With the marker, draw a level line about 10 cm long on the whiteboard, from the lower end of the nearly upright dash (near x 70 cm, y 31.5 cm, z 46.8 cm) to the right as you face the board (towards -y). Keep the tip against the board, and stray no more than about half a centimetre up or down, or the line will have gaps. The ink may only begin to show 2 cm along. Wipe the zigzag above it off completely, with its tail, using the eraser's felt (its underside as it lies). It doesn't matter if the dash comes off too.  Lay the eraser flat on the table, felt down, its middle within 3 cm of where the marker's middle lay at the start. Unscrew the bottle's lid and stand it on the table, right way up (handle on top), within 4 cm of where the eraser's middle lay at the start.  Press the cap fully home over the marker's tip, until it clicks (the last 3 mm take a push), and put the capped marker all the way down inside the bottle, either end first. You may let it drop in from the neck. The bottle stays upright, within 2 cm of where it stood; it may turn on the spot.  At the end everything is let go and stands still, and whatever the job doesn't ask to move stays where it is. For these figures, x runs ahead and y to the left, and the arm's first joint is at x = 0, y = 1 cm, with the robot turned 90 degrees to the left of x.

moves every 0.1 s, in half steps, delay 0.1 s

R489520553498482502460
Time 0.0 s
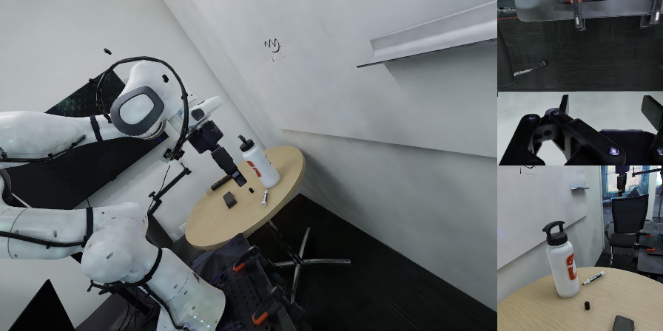C520 R455560388507599486472515595087e339468361

R478540606495466503460
R470558655493452505460
R466568679493446505466
R465576681493444507476
R464580676494446509486
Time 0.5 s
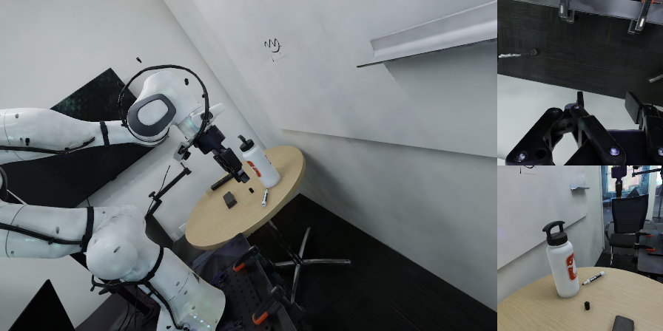C520 R451567408509598484450519584049e346465361

R464586674498446510500
R464592674502446513500
R463598672506446515500
R461604670509446516500
R461606672513448516500
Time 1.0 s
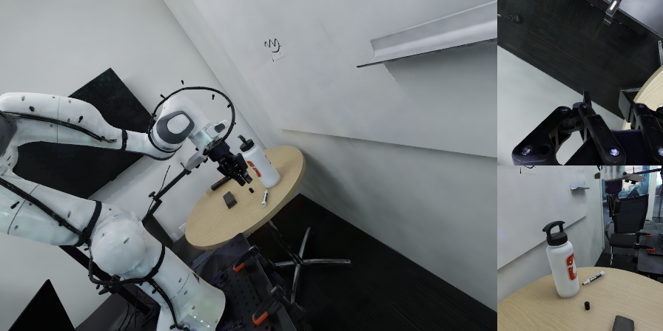C520 R442583438512598487423517561039e364459371

R459608671516452515500
R460608674518456515500
R460608676520458514500
R464608676522460512500
R466610677523460510500
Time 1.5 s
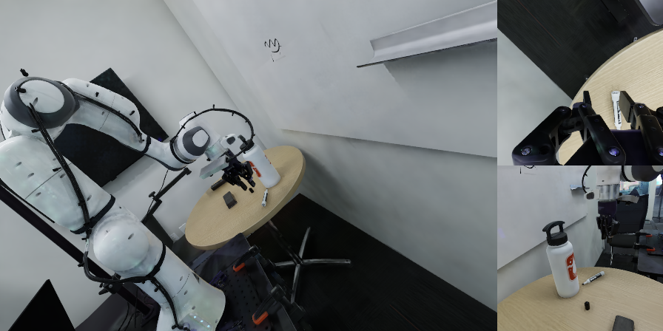C520 R433601468507600500407506537039e386460389

R480582628515472507500
R493552580509484506500
R505522541504492503500
R512502522
R512492514
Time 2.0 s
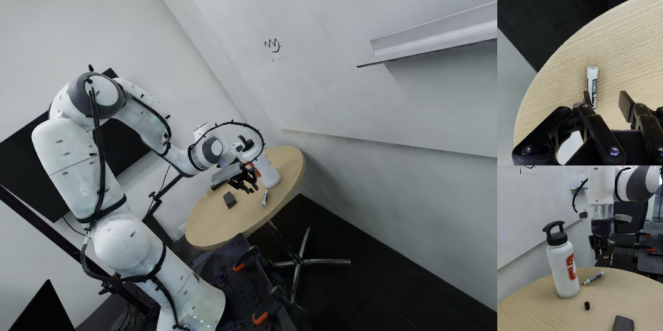C520 R428614485501600508403499525039e400468403

R510492510
R507494505
R506498501
R504500499
R503500496
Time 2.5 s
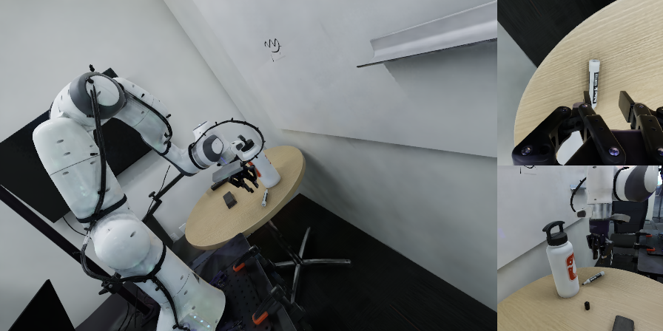C520 R429613487502600509403500523039e401468404

R503500496
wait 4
R502530500
R506560503
R505584507502504500500
R501596516502506502500
R498592522504506503500
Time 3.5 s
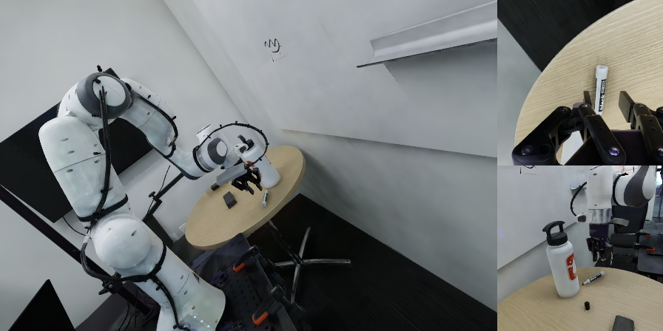C520 R431619485503600508402501522039e404470407

R498582524504506503500
R498568524
R498556522
R497538520
R497522518
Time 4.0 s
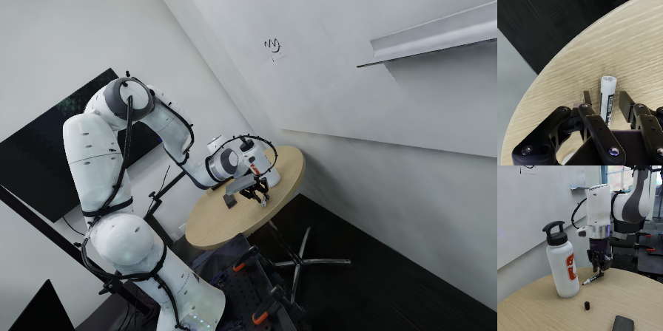C520 R432633486502600508403500522039e410478415

R495510515
R496504513
R496504511
R496504511
R494504509
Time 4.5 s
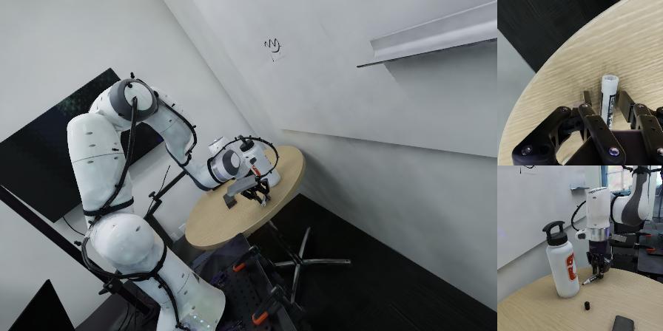C520 R432634488502600508403500523039e410479417

R497504506
R499504504
hold
hold
hold
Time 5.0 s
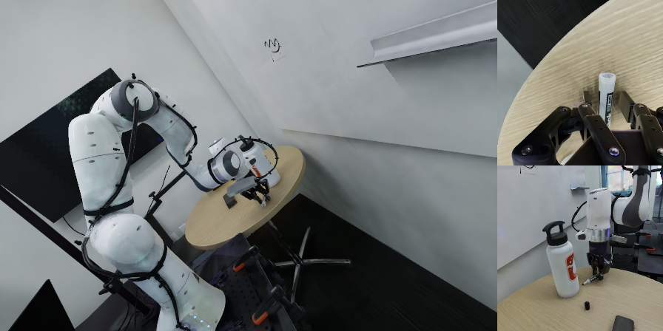C520 R431635489502600509403500525039e410480417

hold
hold
R498498498500498500460
R498498498500498500460
R498498498500500500463
R498500498498500500473
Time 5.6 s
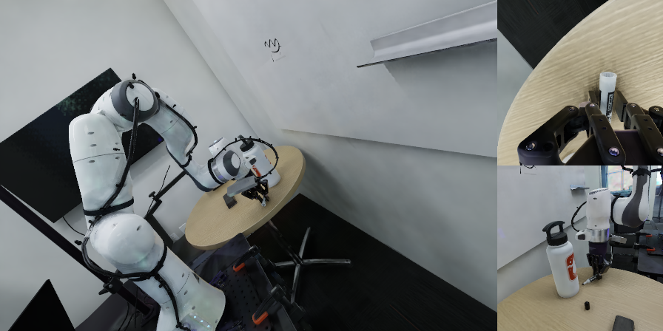C520 R431635489502600509403500524022e410480417

R499500496498500500482
R499500496498500500482
R499500496498500500482
R499500496
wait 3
R495468491
R494434487
R463414494500478500490
R431398500500458500490
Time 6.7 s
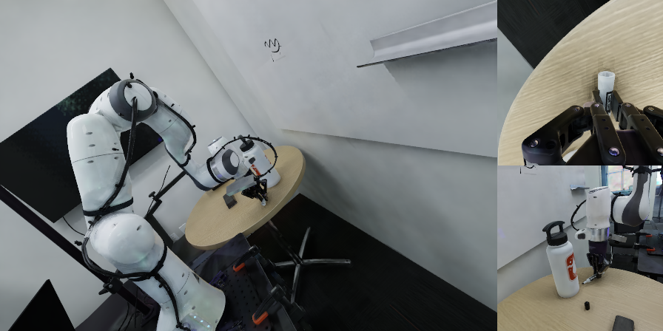C520 R431632489503600509403500523017e409479417

R399440507500434502490
R381486508500420502490
R412534503500440502490
R451562500502462502490
R485562504504482503490
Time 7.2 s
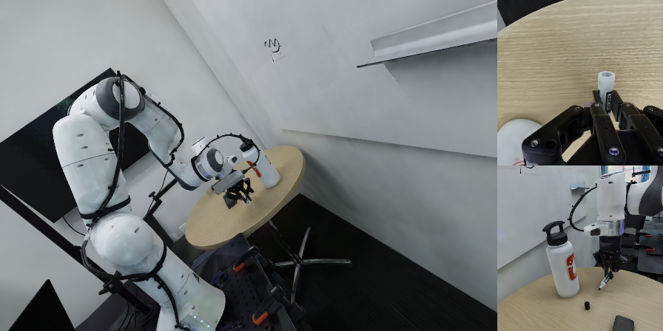C520 R414626491500600507401501488017e405474413

R501556508506490503490
R508534515506494503490
R507516521506496501490
R506504523508496501490
R505500521506496499490
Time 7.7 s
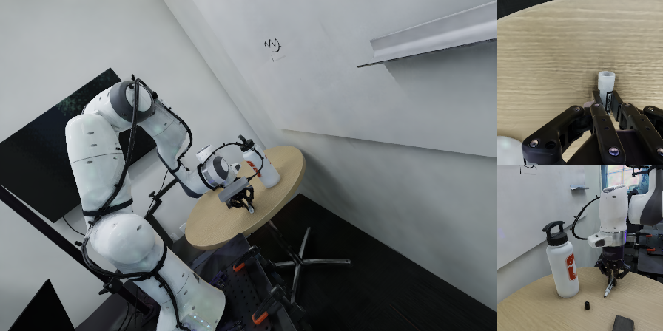C520 R412634489499600506401500483017e407479418

R503500519506496501490
R503500519506496501490
R503500517506498501490
R502500511
R501502504
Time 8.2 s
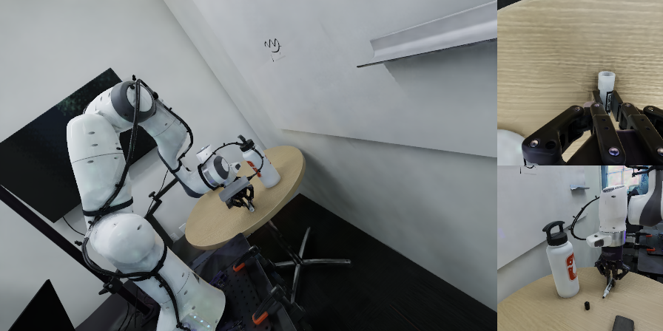C520 R413634491499600508402500482017e407479418

hold
hold
hold
R500500498500500500522
R500500498500500500522
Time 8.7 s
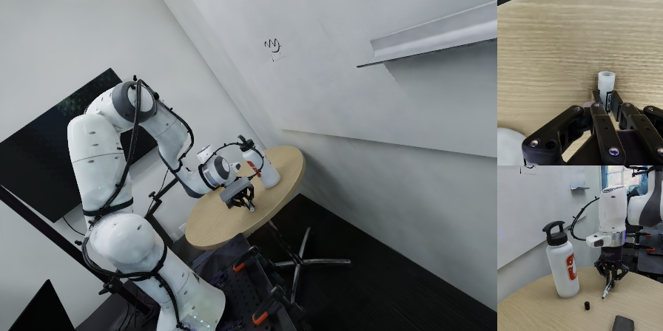C520 R413634491498600509402500481017e407479418

R500500498500500500522
R500500500500500500514
R498498500500500500505
hold
hold
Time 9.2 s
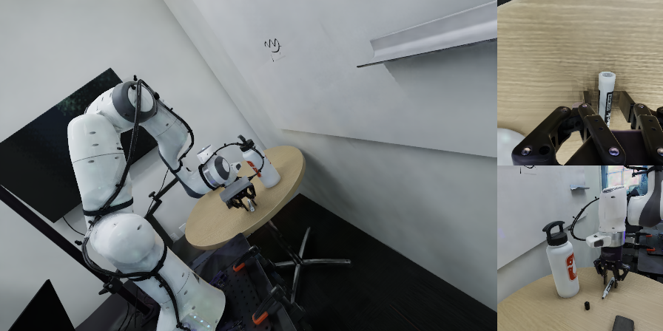C520 R413635491498600509402500481040e407479419

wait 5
R496482511484500497500
R494464523468500495500
R491462543451500492500
R488464559443500488500
R486484558449502489500
R487510551459504493500
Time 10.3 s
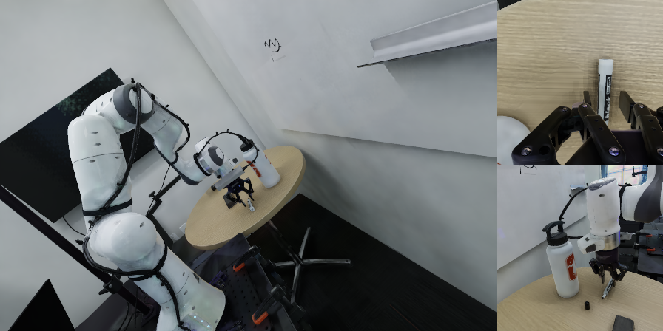C520 R412629496504599487402501479040e404480421

R495538530472506497500
R506554513482508499500
R513544504490508498500
R514528500492506497500
R512510500494506497500
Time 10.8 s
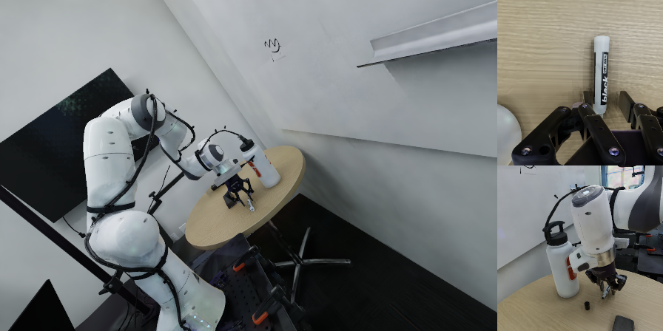C520 R410633501504597475402499479040e404488430

R510500502495504495500
R508498499495504495500
R507498497495504495500
R507500497497504495500
R506502499
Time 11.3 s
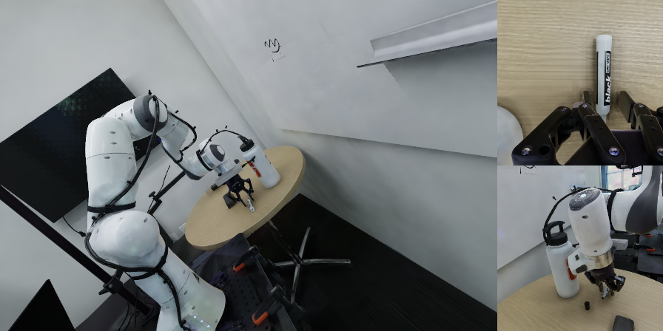C520 R410634501504596474402499481040e404489431

R504504499
R504504499
hold
hold
hold
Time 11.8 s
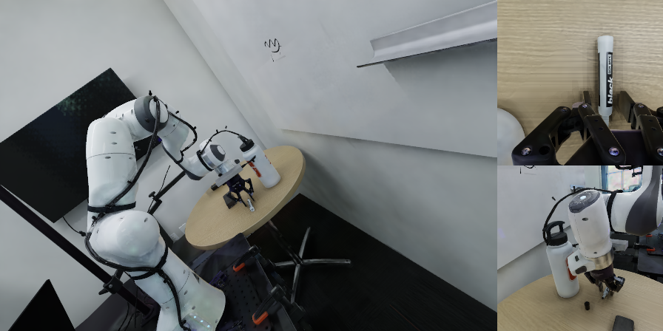C520 R411634501505596473402500482040e404490431

hold
hold
R498498500500500500460
R498498500500500500460
R498498500500500500463
R500498500500500500473
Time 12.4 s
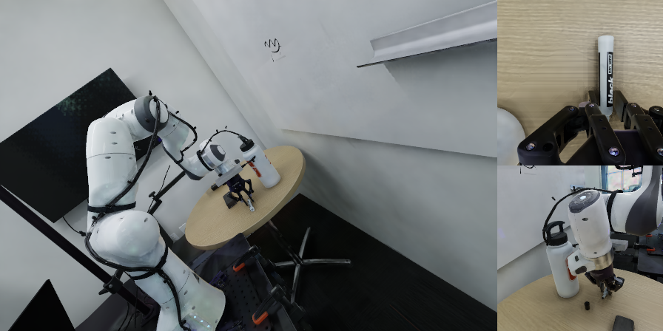C520 R411634501506596473402500482022e404490431

R500500498500500500482
R500500498500500500484
R500500498500500500484
R500500498500500500484
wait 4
R502464498502502500490
R505430497504504501490
R513386494510512500490
R518354487516520501490
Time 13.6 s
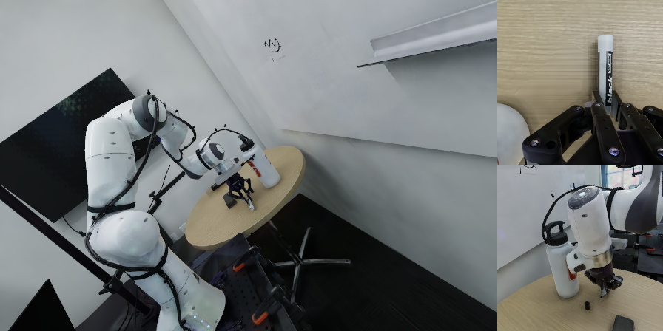C520 R412631502506596474402502482016e403487429

R524328476524532502490
R532314465530540503490
R538308458536546504490
R542306454540550505490
R547314453544552505490
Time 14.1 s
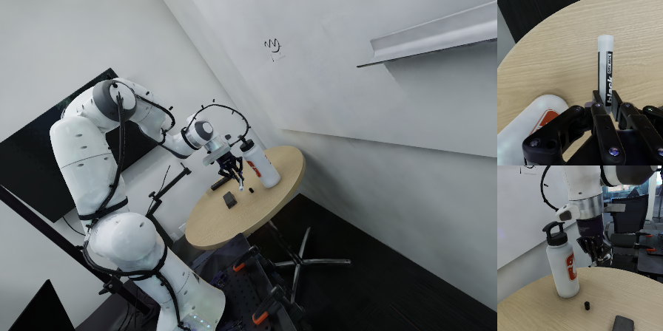C520 R420601502501599488400502505016e398472412

R552320454546552506490
R565332452546552504490
R575340452546552504490
R592354449548554504490
R604362447550556504490
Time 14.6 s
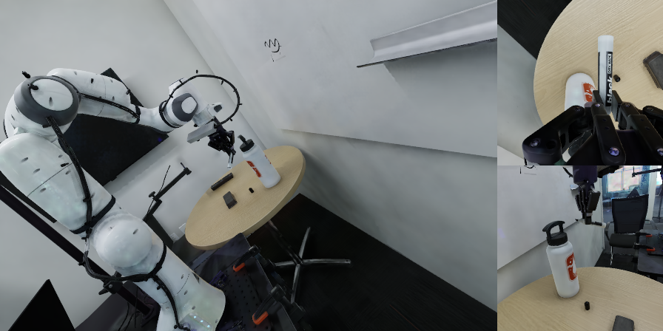C520 R433568497498599514409492540016e384460388

R619374443552558505490
R630382441552560505490
R636392438554560505490
R642398439556560505490
R645406435558560508490
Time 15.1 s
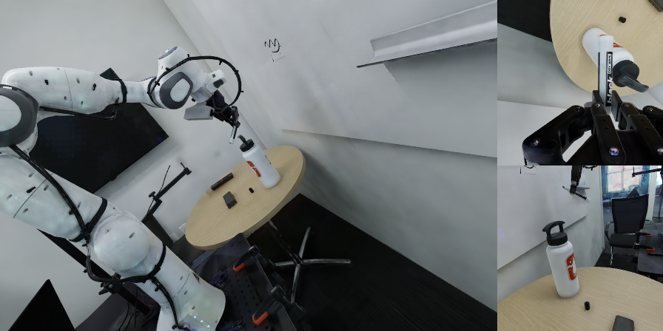C520 R457544487505590544432471567016e375458375

R649410434559562508490
R654416431563560511490
R656422429565560511490
R659428426569558512490
R663428426573556512490
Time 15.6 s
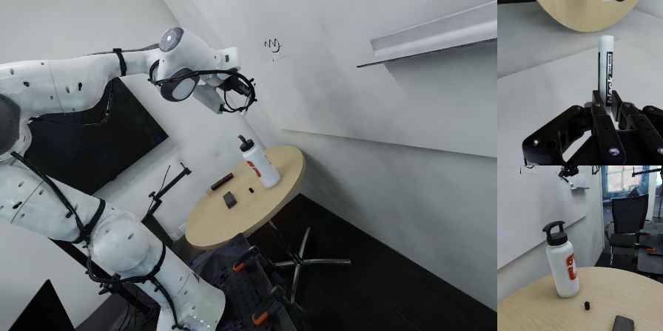C520 R485527475521567571465437569016e375458369

R668430429577552515490
R678432433578548517490
R631456457553532511490
R586476482528518505490
R544490503510506500490
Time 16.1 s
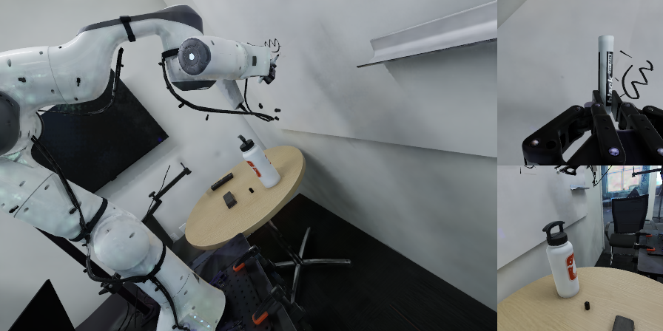C520 R511516460539534585492409540016e381458369

R522492514
R516494511
R515494505
R514498502
R510500502
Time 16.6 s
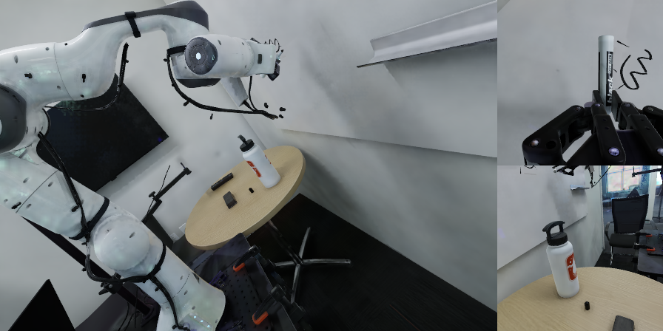C520 R515515461540532586493407537016e384458370

R506502499
hold
hold
hold
hold
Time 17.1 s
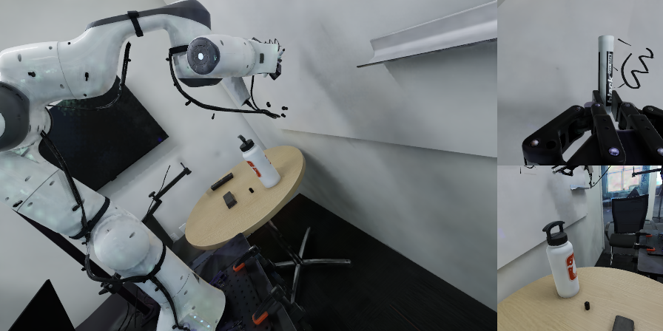C520 R516515462540531586492408537016e385458372

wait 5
R483502538504490503490
R469506574505482507490
R460512605507474509490
R457518624508472512490
R459520635510470514490
R461522635510470514490
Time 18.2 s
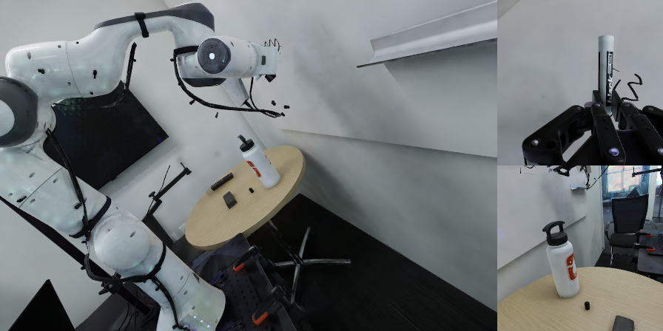C520 R508515475527528592490406531016e388459375

R463520634512472514490
R465520634512472514490
R471518625512476512490
R479516614512478510490
R496514593509484508490
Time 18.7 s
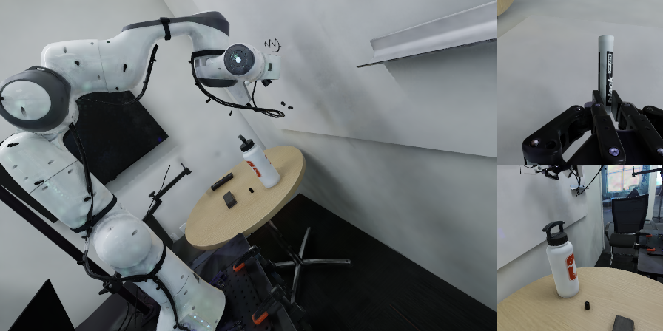C520 R500517497507520598491403521016e396461384

R510512575507488505490
R523510553503494505490
R532508540
R526506529
R517504519
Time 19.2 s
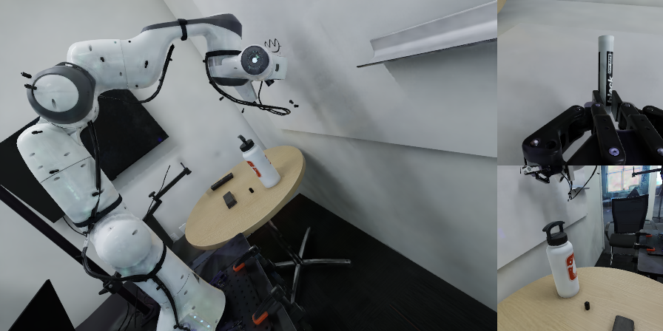C520 R502519508500516599491402516016e403464391

R508504512
R505502509
R503502507
R501504506
R499504504
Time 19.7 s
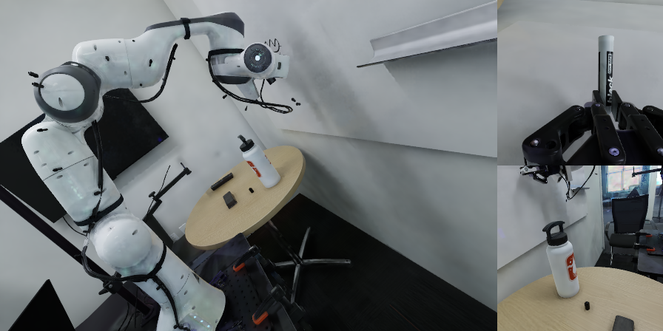C520 R503518509500516599492402516016e404465393

R499504504
R497502504
hold
hold
hold
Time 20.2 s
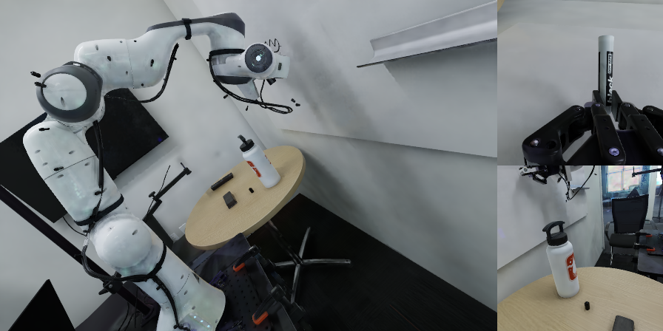C520 R503519510500516599494402516016e405466393

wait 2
R504502487
R508502477498504500490
R512500467
R511502461498506500490
R509502457498508500490
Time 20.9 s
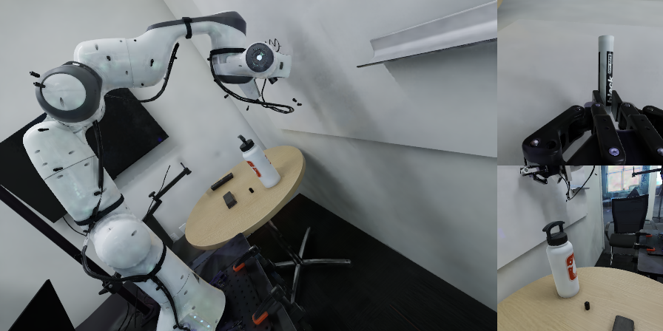C520 R505519508501516599494401516016e405465393

R512500451498508500490
R515500446498510498490
R518500442498512498490
R518500440498512498490
R520500441498512498490
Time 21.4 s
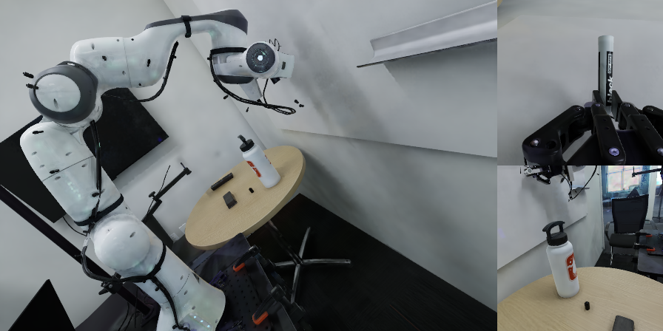C520 R508519502504516599495401516016e405465391

R520500443498512498490
R520500444499512496490
R520500444499514496490
R522500443499514496490
R522500443499514496490
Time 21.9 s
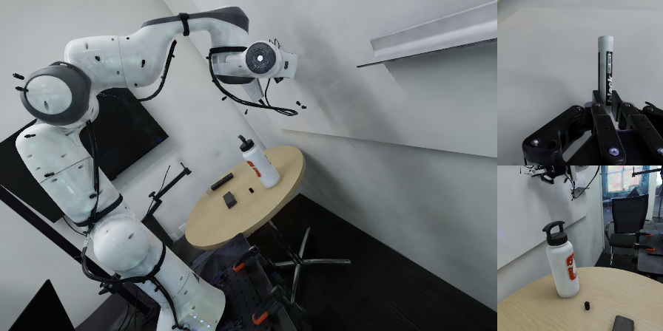C520 R511519495508516598497401516016e404464388

R522498443499514496490
R511498445499512496490
R499500445499512496490
R478496448497512493490
R460492451497512493490
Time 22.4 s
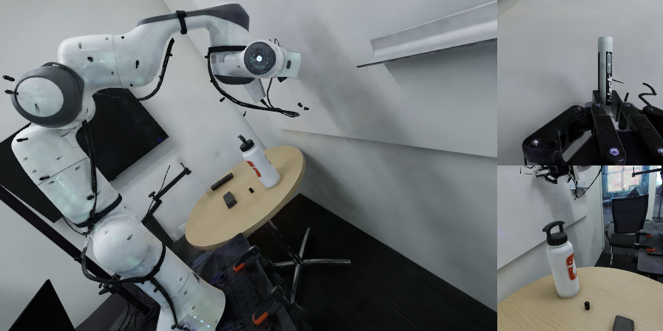C520 R515519488513517598498401517016e402463386

R468466452493520491490
R484444451490530488490
R515410450487544484490
R537388449485554481490
R524416464490540488490
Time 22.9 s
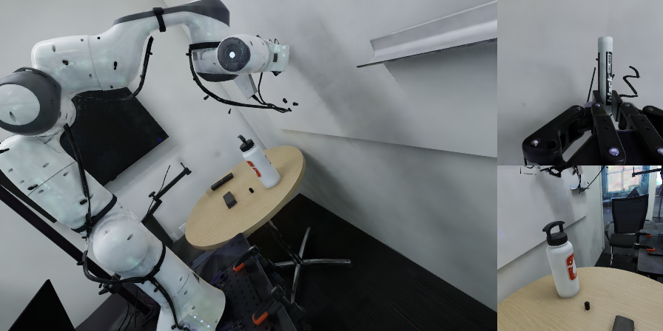C520 R517510480531521593494403524016e394460380

R508450479497524495490
R500488488498512500490
R501508492498508502490
R499512494
R498512498
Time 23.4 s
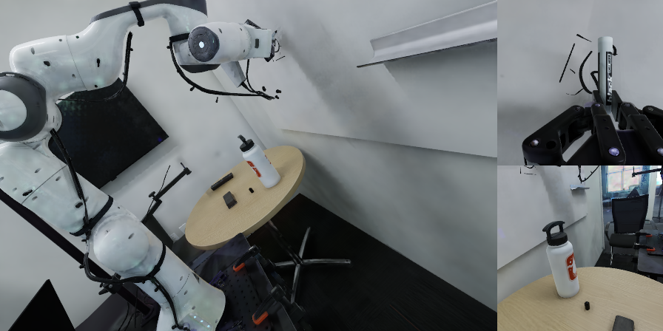C520 R520501476543522588493404527016e389459377

R496510499
R494508499
R496504497
R499500496
R499498494
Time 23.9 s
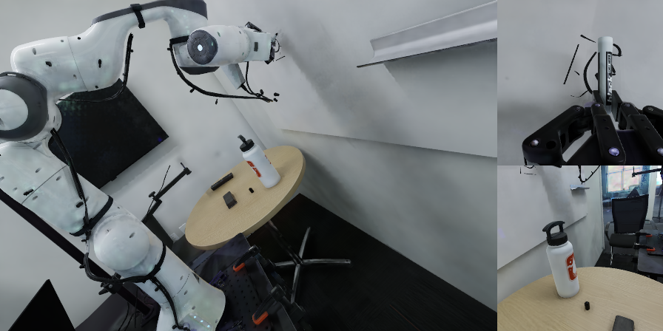C520 R519502477544523587495404528016e389459377

R499496496
R496496497
R496496499
R496496499
R496496499
R496498499
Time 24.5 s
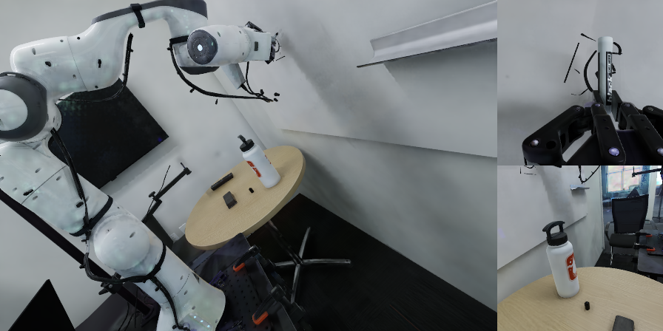C520 R520502476545523587495404528016e388459377

hold
hold
hold
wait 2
R460522534493490495490
R418544567485482491490
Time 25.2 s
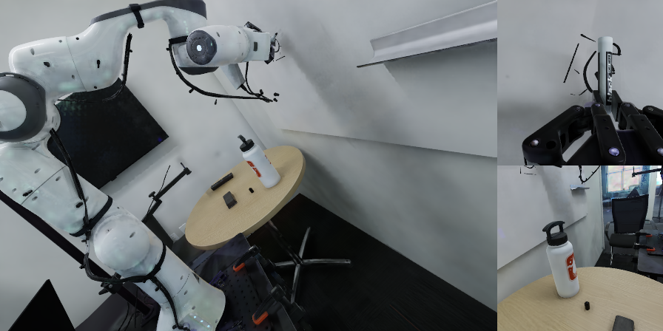C520 R519502476544523587494404528016e388459377

R383564594480474488490
R364572607478472488490
R363574604476472486490
R365574601478472484490
R368572597479470482490
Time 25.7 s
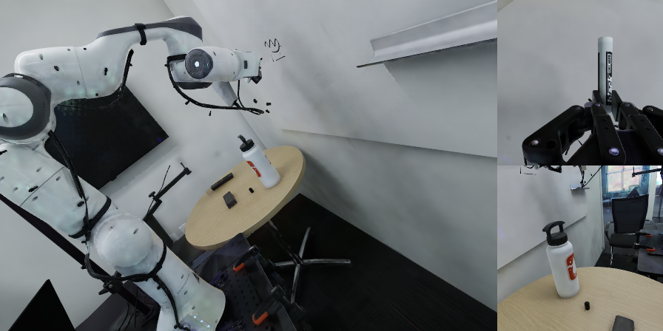C520 R497514495530530590482409537016e386458378

R370574594481470481490
R373576592481468479490
R372578594484468477490
R374582594484466473490
R374584596487466471490
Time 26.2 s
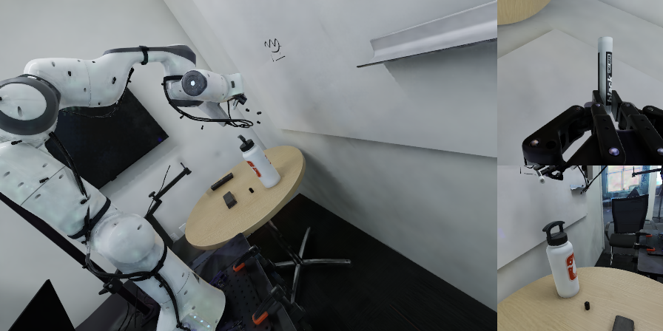C520 R469527513514537592461416539016e384459382

R374586594487464469490
R372586594489462470490
R373586592492460466490
R374586594496460465490
R380588597498458463490
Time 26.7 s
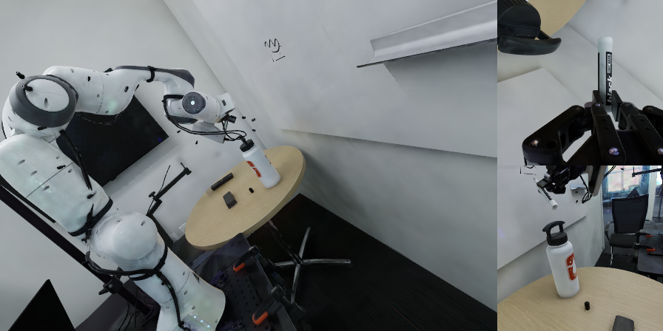C520 R441542528497541591436429530016e385460389

R383592602502458464490
R389598605504456462490
R390604607509456461490
R396612610513454462490
R398618612515454460490
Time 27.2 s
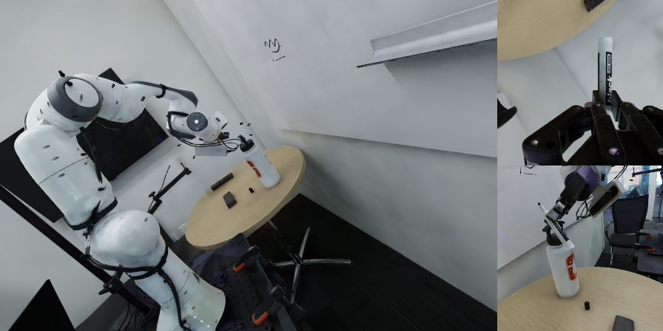C520 R415559542481543588415448507016e389465402

R404626613517454460490
R405630616521456459490
R407634616523456459490
R409636616527456460490
R413636615529458460490
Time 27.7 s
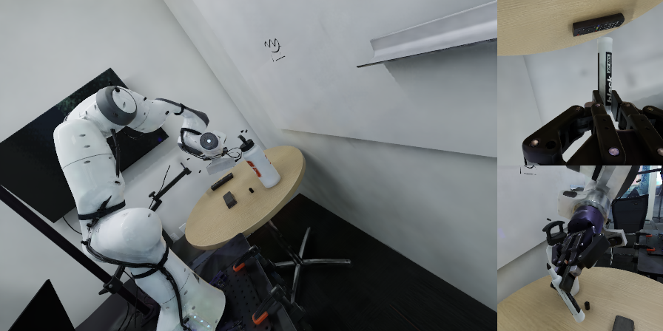C520 R393581557465542584407474475016e393477422

R420636612531460463490
R443632594525470472490
R465626577520480479490
R488610557512490488490
R505594543509496495490
